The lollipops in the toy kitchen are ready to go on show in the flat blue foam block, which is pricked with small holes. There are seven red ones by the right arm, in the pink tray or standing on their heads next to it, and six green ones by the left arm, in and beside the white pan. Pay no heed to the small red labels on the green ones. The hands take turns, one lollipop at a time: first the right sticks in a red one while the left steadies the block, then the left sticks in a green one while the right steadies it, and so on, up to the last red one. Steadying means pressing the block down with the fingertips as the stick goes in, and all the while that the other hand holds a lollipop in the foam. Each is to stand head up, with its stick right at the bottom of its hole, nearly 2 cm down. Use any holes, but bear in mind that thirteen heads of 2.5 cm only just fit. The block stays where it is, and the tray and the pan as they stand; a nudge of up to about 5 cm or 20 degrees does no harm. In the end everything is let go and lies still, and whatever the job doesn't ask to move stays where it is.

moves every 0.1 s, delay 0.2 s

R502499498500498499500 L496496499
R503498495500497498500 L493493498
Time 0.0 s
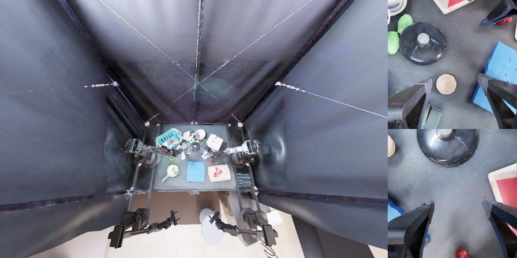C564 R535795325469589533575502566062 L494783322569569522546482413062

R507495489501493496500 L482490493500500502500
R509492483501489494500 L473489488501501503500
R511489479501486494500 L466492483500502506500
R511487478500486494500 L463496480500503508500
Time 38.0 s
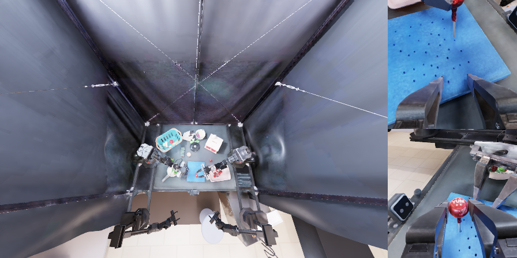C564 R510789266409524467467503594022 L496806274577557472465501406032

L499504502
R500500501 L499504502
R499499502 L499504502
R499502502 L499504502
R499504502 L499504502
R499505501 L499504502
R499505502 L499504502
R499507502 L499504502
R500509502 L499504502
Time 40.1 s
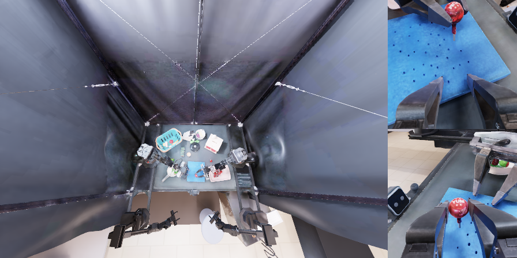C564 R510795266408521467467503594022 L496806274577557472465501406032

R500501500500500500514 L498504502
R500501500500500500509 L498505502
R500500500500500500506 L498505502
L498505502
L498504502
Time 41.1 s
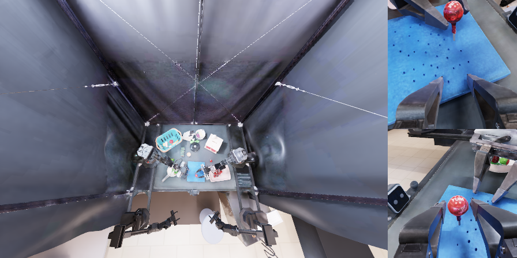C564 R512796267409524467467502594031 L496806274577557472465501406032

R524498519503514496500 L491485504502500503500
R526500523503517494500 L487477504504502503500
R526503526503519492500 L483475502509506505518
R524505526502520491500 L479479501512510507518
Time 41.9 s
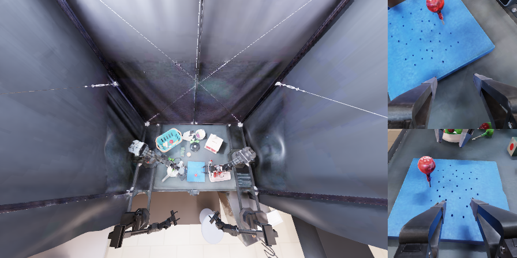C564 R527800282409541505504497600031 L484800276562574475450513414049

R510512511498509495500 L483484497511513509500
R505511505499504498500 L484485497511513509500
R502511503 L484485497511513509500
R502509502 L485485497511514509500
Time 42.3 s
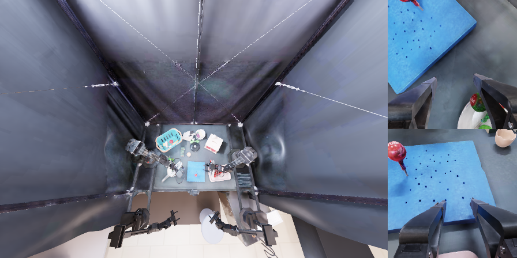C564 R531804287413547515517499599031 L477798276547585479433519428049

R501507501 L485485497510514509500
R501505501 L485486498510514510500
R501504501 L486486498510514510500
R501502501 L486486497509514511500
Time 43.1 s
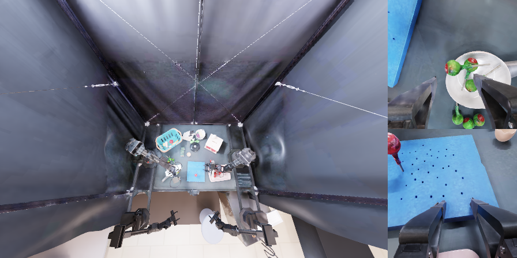C564 R532806287413547516517499598031 L464793276514599493408511463049

R501502501 L493494498504507507500
L495494498503506506500
L497497497502505505500
L497500497502504504500
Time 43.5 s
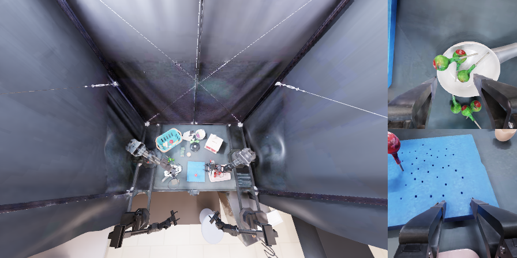C564 R532806287413547516517499598031 L461792276504600498404504472049

L499500497501502502500
L501500496
L502502497
L503502497
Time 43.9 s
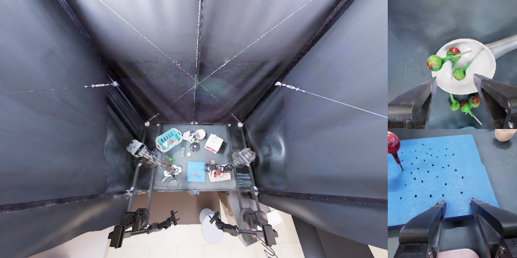C564 R532806287413547516517499598031 L459793276500600501403500476049

L502501498
L501500498
hold
hold
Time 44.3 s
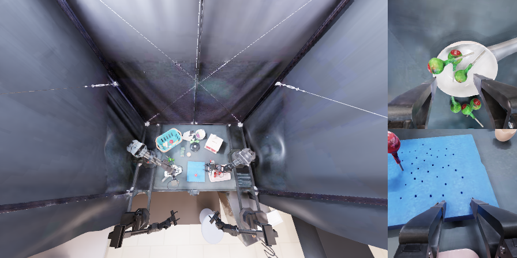C564 R532806287413547516517499599031 L460794275501600500403501476049

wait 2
L500500499500502499480
R500501500 L499501499500505497480
R500502500 L497503498501509495488
R500503500 L497504498501513493500
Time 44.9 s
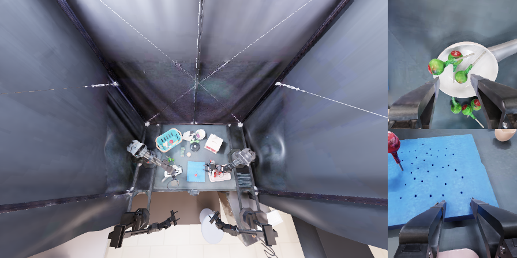C564 R532806287413547516517499598031 L460795275503600501402503480031

R501503500 L498511497500516491500
R501503500 L498518498500516491500
R500503499 L499514498500510494500
R501503500 L500513499500506496500
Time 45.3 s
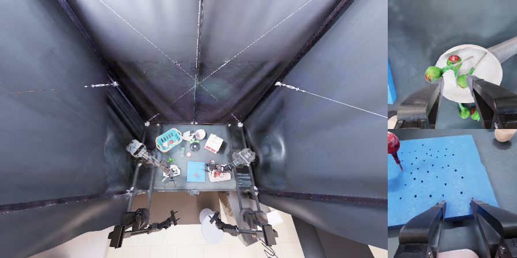C564 R532806287413547516517499598031 L459799274511599501401511495030

R501503500 L501514501500503498500
R500502499 L501515501500503499500
R500502499 L500514501
R500502499 L500511501
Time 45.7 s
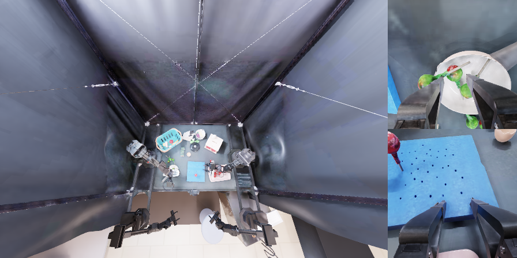C564 R532806287413546516517499598031 L459803273514599499401514501030

R500502499 L500510502
R500502499 L500510502
R500502499 L499510503
R500502499 L498510504
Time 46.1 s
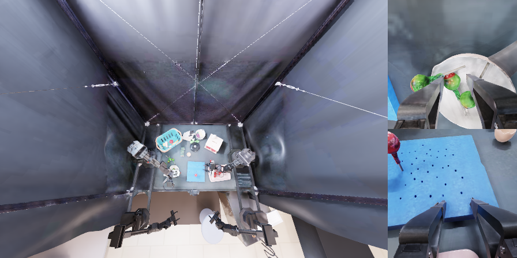C564 R532806287413546516517499598031 L460806272516599498401516503030

R500502499 L497510505
R500502499 L496510505
R500502499 L495509506502499502500
R500502499 L494509507502499503500
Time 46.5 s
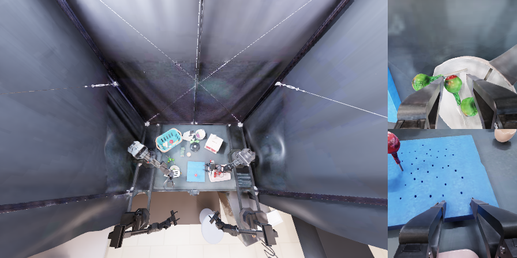C564 R532806287413546516517499598031 L462806272518598497402518503030

R500502499 L493509507502499503500
R500502499 L493508507502499503500
R500502499 L493508507502499503500
R500502499 L493508507502499503500
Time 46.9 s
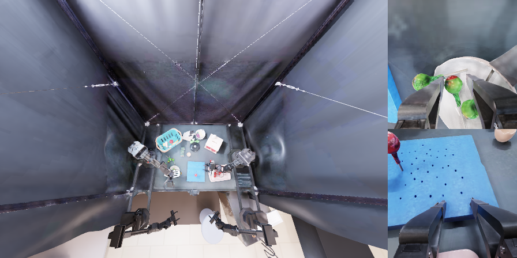C564 R532806287413546516517499598031 L462806272518598498402518504030

R500502499 L493508507502499503500
R500502499 L493504507502499503500
R500502499 L492499507502499503500
R500502499 L491488506502499503500
R500502499 L490476505502499503500
R500502499 L493472503501499501521
R500502499 L497471499499500499521
R500502499 L500477497499500499512
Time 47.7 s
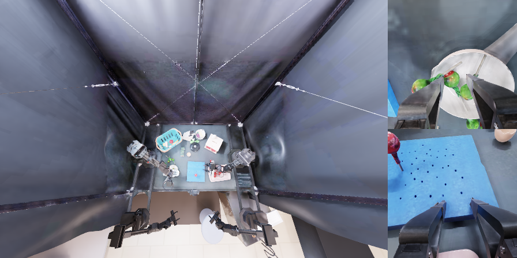C564 R532806287413546516517499598031 L458802274513599501401513503038

R500502499 L502482497
R500502499 L502489497
R500502499 L502492497
R500502499 L503493497
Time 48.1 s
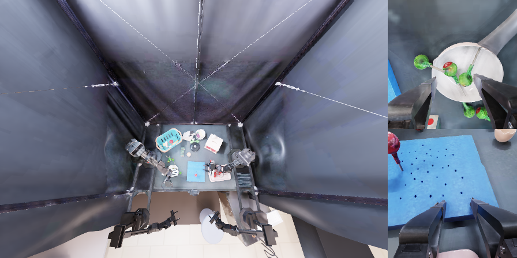C564 R532806287413546516517499598031 L457797274513599502401513503050

R500502499 L503494497
R500502499 L503494497
R500502499 L503494497
R500502499 L503494497
R500502499 L503495497
R500502499 L503495497
R500502499 L503494497
R500502499 L503494497
R500502499 L503495497
R500502499 L503495497
R500502499 L503494497
R500502499 L503494497
R500502499 L503495497
R500502499 L503495497
R500502499 L503495497
R500502499 L503494497
R500502499 L503494497
R500502499 L502496498
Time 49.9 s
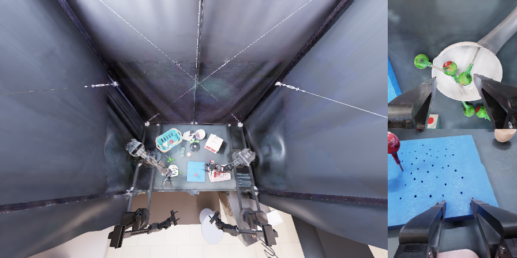C564 R532806287413546516517499598031 L457797274513599501401513503050

R500502499 L502496498
R500502499 L502496498
R500502499 L502496498
R500502499 L502496498
R500502499 L502498499501497499479
R500502499 L502500500503494499479
R500502499 L502503501506490499488
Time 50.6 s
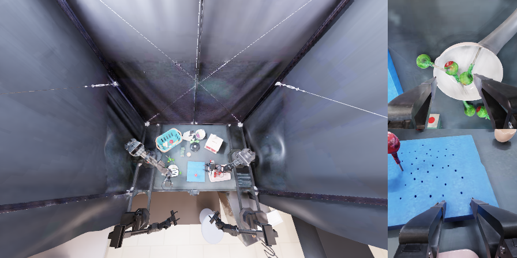C564 R532806287413546516517499598031 L458796274514599501401514502041

R500502499 L501507503509487499500
R500502499 L502512505512484497500
R500502499 L504516506513483495500
R500502499 L505518507511487496500
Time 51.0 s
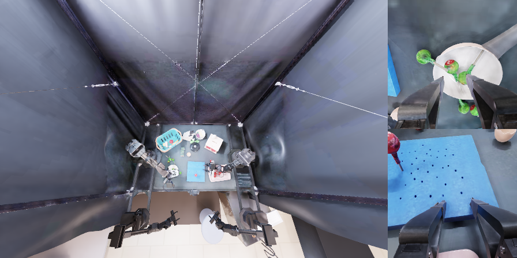C564 R532806287413546516517499598031 L458797274515598512402516487030

R500502499 L505518507508492497500
R500502499 L504516507505495497500
R500502499 L504514506504496498500
R500502499 L502512505503497499500
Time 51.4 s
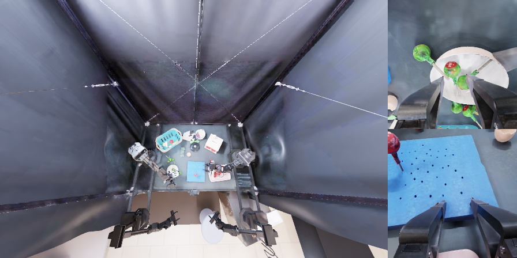C564 R532806287413546516517499598031 L459803276517596524405523476030

R500502499 L499512506503498500500
R500502499 L500511506
R500502499 L499512506
R500502499 L499509506
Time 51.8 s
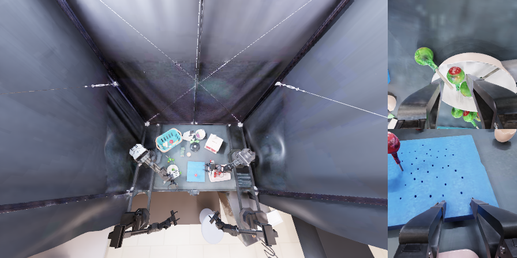C564 R532806287413546516517499598031 L460806276518595526406525475030

R500502499 L498509507
R500502499 L498508507
R500502499 L498507507
R500502499 L498506507
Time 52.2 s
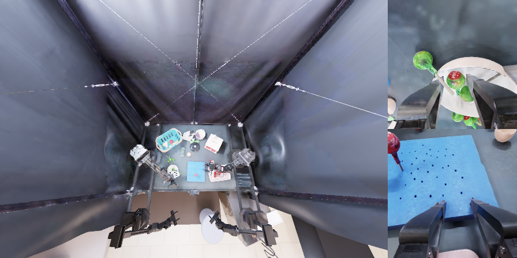C564 R532806287413546516517499598031 L461807276518595526406525476030

R500502499 L497505507
R500502499 L498504507
R500502499 L498504507
R500502499 L498504507
R500502499 L498504507
R500502499 L498504507
R500502499 L498503506
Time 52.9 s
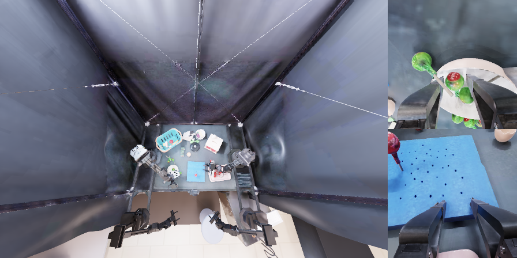C564 R532806287413546516517499598031 L460808276518595526406525476030

R500502499 L499502503
R500502499 L499501502
R500502499 L500501501
R500502499
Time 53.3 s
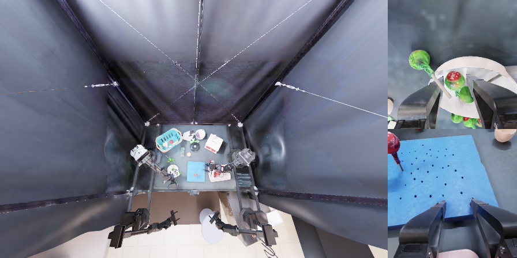C564 R532806287413546516517499598031 L460809277517595527406524475030

R500502499 L500501501500500500480
R500502499 L500500501500500500480
R500502499 L500500501500500500484
R500502499 L500500501500500500484
R500502499 L500500501500500500484
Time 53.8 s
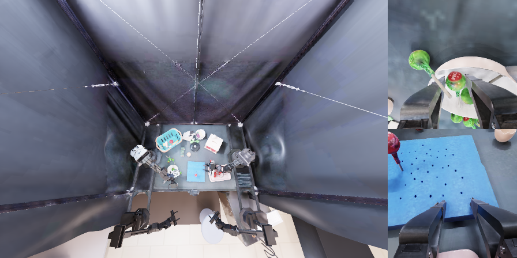C564 R532806287413546516517499598031 L460809277518595527406524475026

R500502499 L500498501
R500502499 L500496501
R500502499 L499490501
R500502499 L500482500
R500502499 L501461499
R500502499 L503443497
R500502499 L507445496494499495490
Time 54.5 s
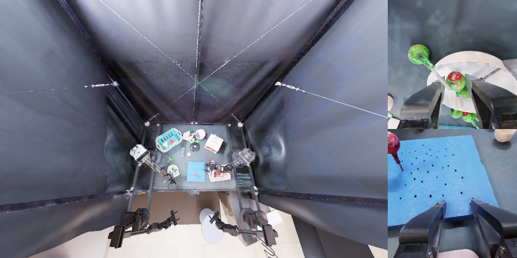C564 R532806287413546516517499598031 L459804279516595528406524476026

R500502499 L511456496489498491490
R500502499 L516471495485497487490
R500502499 L519480495483496485490
R500502499 L519489496482496485490
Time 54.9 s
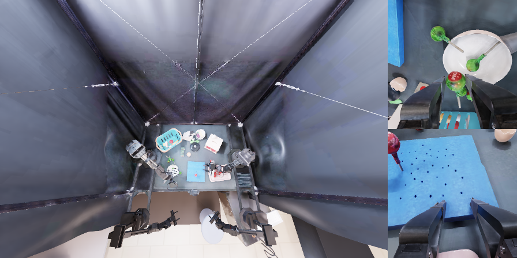C564 R532806287413546516517499598031 L462789278524595520409529471026

R500502499 L519492497482496485490
R500502499 L520494496482496485490
R500502499 L520495496482495485490
R500502499 L521495496482495485490
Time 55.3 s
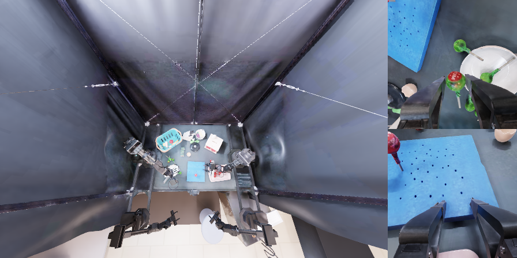C564 R532806287413546516517499598031 L469786277542591500417538458026

R500502499 L521495496482495485490
R500502499 L522495496481496486490
R500502499 L523494496481496486490
R500502499 L524494497481495486490
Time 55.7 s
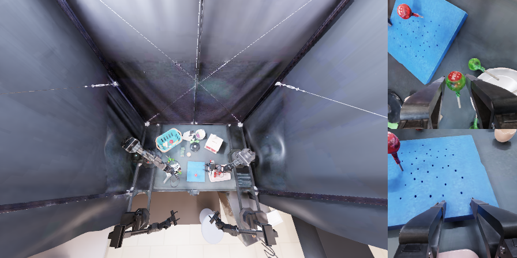C564 R532806287413546516517499598031 L476786276555582486426541447026

R500502499 L524494496481495486490
R500502499 L525495496481496487490
R500502499 L525497496481496487490
R500502499 L526496496480496488490
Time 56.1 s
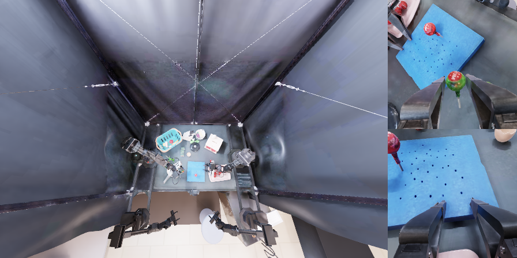C564 R532806287413546516517499598031 L484784275569567473436539434026

R500502499 L525497497480496488490
R500502499 L525497497480497489490
R500502499 L526495496480498488490
R500502499 L526495497479498488490
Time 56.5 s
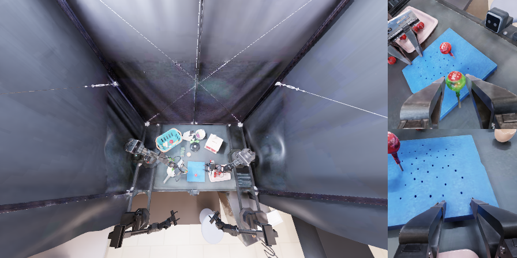C564 R532806287413546516517499598031 L493783275579548463445530422026

R500502499 L524496498480499489490
R500502499 L517496498486499492490
R500502499 L515495498489499493490
R500502499 L515494497489500493490
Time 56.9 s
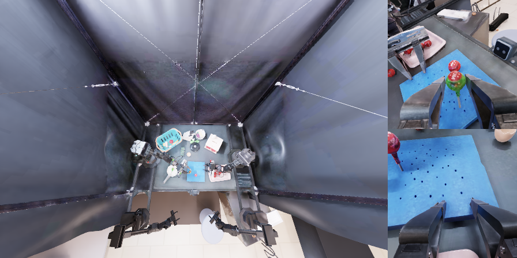C564 R532806287413546516517499598031 L500783274585529455449518416026

R500502499 L516493498489500493490
R500502499 L515494500491499493490
R500502499 L513496499493500494490
R500502499 L510497499494500495490
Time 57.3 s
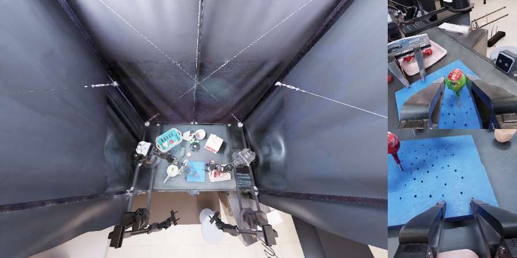C564 R532806287413546516517499598031 L504783274586520453450512414026

R500502499 L507499500496499497490
R500502499 L505501500498499497490
R500502499 L504500500
R500502499 L503498499
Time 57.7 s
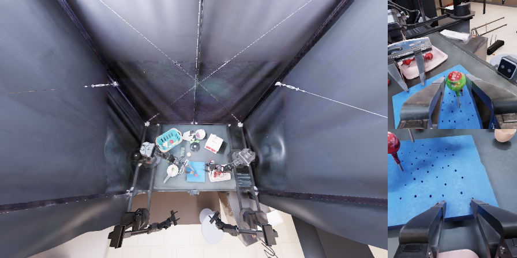C564 R532806287413546516517499598031 L505785274587516453451509413026

R500502499 L503495499
R500502499 L503495499
R500502499 L503495499
R500502499 L503494499
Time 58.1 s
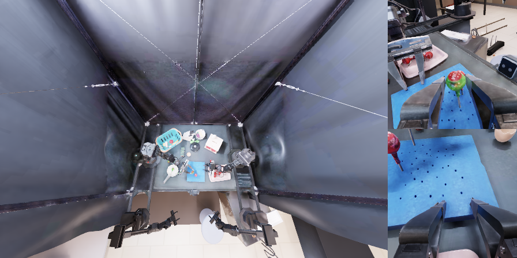C564 R532806287413546516517499598031 L505786274587515453451509413026

R500502499 L503495499
R500502499 L503494499
R500502499 L503495499
R500502499 L503494499
R500502499 L503495499
R500502499 L503494499
R500502499 L503495499
R500502499 L503494499
R500502499 L503495499
R500502499 L503495499
R500502499 L503495499
R500502499 L503495499
R500502499 L503495499
R500502499 L502496499
R500502499 L501498499
R500502499
R500502499
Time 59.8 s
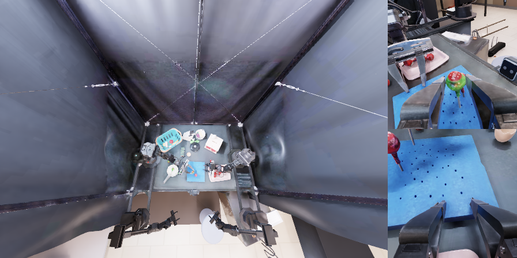C564 R532806287413546516517499598031 L506785274587514453451510413026

R500502499 L501498499
R500502499
R500502499
R500502499
R500502499
R500502499 L499501499
R500502499 L498503499
R500502499 L497506499
R500502499 L496508499
R500502499 L495509499
R500502499 L495510499
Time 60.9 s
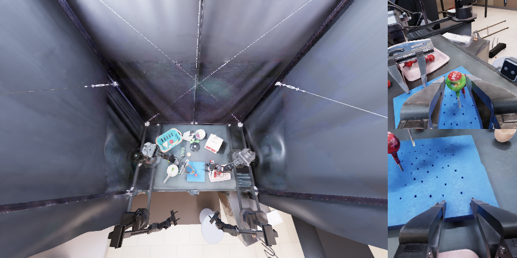C564 R532806287413546516517499598031 L506785274587512453452510413026

R500502499 L495510500
R500502499 L495510500
R500502499 L495509500
R500502499 L495508500
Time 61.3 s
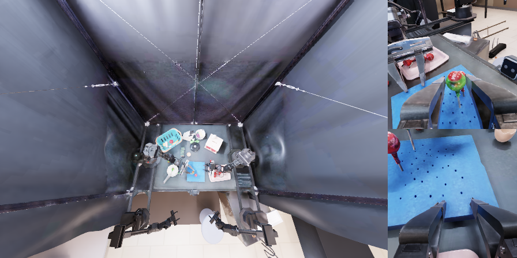C564 R532806287413546516517499598031 L506787273587512453452510413026

R500502499 L495506500
R500502499 L495505500
R500502499 L495505500
R500502499 L495505500
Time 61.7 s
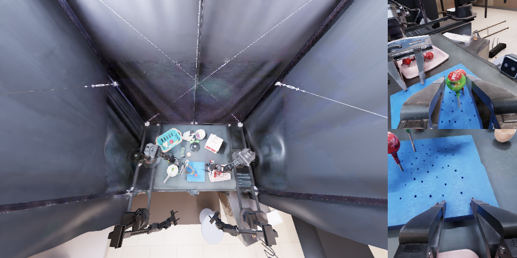C564 R532806287413546516517499598031 L506788273587512453452510413026

R500502499 L495505500
R500502499 L495505500
R500502499 L495505500
R500502499 L497504500
R500502499 L498502500
R500502499
R500502499
R500502499
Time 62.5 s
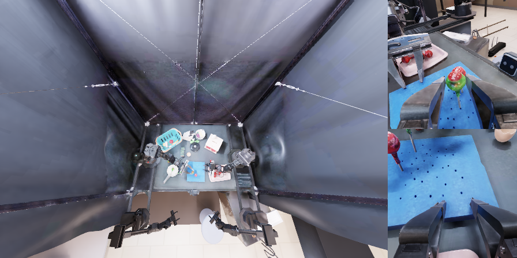C564 R532806287413546516517499598031 L505789273587513453452510413026

R500502499 L500500499
R500502499 L501500499
R500502499 L501502498
R500502499 L500506499
R500502499 L500507499
R500502499 L500506500
R500502499 L501505500
R500502499 L501506500
